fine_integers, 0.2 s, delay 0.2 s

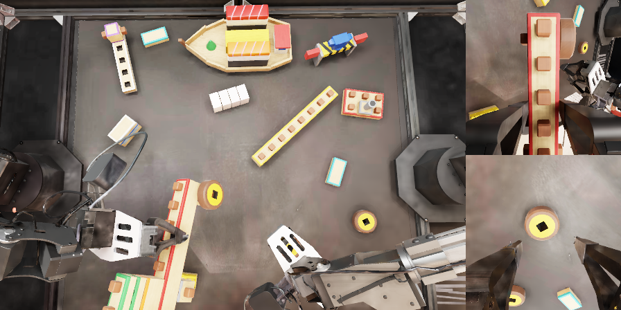R -157 -106 75, -1 3 -100, 77 64 1, 58. L -97 117 215, -3 -66 -75, 1 -75 66, 31. Camera -29 15 697, 13 0 -99, -1 -100 0
-15667,-10618,7535,-13299,-28205,-284,5806,-9672,11662,21486,24141,-39,-361,3115

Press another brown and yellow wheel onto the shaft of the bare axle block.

-14117,-13288,5002,-13388,-28390,41,5875,-9669,11656,21492,24155,-42,-353,0
